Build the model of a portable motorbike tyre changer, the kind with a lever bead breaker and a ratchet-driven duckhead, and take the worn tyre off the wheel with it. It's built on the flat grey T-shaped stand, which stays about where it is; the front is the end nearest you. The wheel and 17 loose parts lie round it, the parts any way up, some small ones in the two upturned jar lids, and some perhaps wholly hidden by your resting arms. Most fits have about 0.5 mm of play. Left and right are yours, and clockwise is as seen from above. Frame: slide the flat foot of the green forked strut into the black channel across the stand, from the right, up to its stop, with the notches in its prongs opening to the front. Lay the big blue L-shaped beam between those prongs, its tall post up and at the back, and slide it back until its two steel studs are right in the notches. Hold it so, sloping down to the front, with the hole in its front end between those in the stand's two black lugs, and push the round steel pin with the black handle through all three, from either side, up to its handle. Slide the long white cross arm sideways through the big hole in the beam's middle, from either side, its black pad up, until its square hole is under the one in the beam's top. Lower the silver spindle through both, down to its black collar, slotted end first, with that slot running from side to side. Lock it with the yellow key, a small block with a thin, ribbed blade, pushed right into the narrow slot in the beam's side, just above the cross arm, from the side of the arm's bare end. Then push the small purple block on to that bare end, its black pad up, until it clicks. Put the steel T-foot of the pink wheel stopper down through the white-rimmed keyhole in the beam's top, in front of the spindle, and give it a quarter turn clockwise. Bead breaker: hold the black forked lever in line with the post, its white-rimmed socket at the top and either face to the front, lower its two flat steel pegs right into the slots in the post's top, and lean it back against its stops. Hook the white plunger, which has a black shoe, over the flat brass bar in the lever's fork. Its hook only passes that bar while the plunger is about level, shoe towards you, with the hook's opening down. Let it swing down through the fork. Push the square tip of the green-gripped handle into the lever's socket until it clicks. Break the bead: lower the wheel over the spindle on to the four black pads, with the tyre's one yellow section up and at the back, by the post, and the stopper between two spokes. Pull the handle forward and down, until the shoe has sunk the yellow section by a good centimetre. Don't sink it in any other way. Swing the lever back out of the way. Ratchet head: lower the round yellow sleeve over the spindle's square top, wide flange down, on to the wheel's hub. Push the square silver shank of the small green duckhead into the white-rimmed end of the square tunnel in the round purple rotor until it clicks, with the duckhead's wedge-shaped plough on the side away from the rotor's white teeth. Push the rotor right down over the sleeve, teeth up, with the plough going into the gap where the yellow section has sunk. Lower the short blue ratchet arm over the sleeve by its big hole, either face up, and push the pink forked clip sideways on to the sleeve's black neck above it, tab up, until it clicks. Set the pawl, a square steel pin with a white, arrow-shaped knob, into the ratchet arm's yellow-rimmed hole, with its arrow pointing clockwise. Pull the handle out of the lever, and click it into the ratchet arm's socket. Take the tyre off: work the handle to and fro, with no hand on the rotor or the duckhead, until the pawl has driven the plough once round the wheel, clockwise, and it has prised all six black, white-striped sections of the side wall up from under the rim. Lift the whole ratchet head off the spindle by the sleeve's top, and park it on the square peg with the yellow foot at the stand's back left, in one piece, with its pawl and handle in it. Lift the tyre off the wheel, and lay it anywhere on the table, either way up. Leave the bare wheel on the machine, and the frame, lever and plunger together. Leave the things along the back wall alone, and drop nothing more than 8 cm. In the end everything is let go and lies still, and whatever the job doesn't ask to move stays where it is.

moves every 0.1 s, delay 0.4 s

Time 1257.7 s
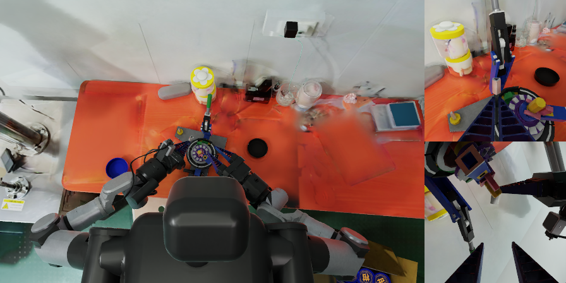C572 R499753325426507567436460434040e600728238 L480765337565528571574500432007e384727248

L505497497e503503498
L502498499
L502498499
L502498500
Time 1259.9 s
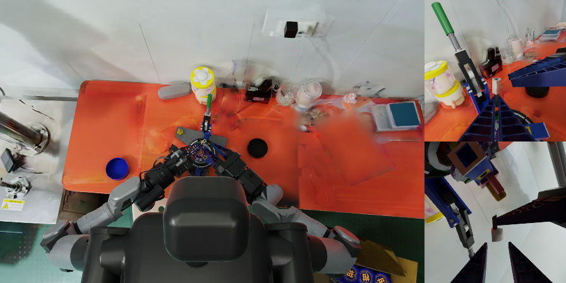C572 R495754330427507568436460435030e595733239 L490758332573514567565518426007e389733244

R497500503
R497500503
R496500504
R496500504
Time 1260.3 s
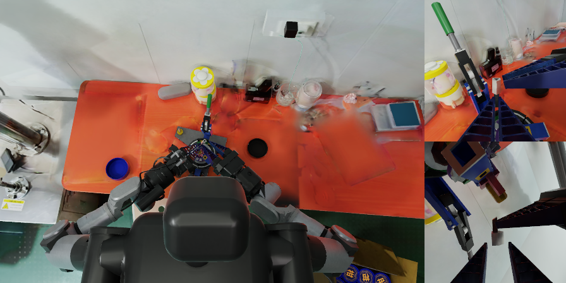C572 R494754332427507568436460435030e594734240 L490758332573514567565518426007e389733244

R496500504
R496501504
R496500504
R497500502
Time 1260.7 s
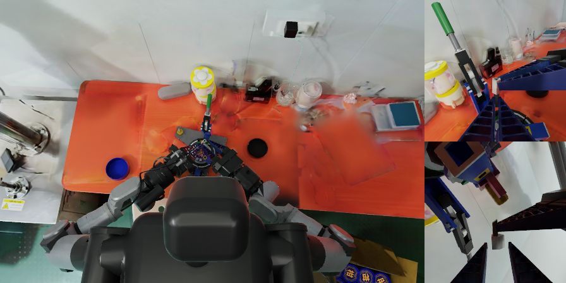C572 R493754333427507568436460435030e592736241 L490758332573514567565518426007e389733244

hold
hold
hold
hold
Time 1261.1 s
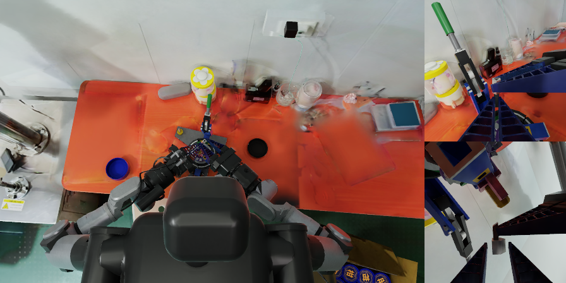C572 R491754334427507568436460435030e591737241 L490758332573514567565518426007e389733244

R500500500500500500470
R500500500500500500470
R500500500500500500484
R500500500500500500484
R500500500500500500484
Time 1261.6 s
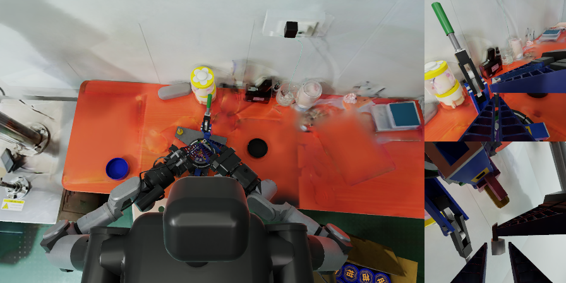C572 R491754334427507568436460435024e590737241 L490758332573514567565518426007e389733244

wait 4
L500500500500500500514
L500500500500500500511
L500500500500500500508
hold
hold
hold
